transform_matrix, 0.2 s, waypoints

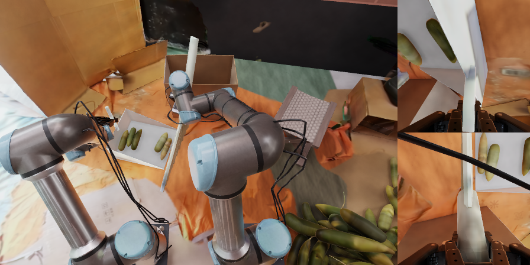R 617 81 302, 36 0 -93, 30 95 11, 42. L 625 475 166, 57 -56 -59, 52 81 -27, 19. Camera -105 2 1239, 51 1 -86, -1 -100 -2
right matrix: -0.882 0.300 0.364 0.617 0.321 0.947 -0.003 0.081 -0.345 0.115 -0.931 0.302; gripper: 0.042
left matrix: -0.631 0.522 0.574 0.625 0.157 0.810 -0.565 0.475 -0.760 -0.266 -0.594 0.166; gripper: 0.019

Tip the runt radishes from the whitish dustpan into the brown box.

right matrix: -0.882 0.300 0.363 0.601 0.321 0.947 -0.004 0.069 -0.345 0.113 -0.932 0.316; gripper: 0.001
left matrix: -0.661 0.509 0.552 0.632 0.049 0.763 -0.645 0.499 -0.749 -0.399 -0.529 0.163; gripper: 0.000
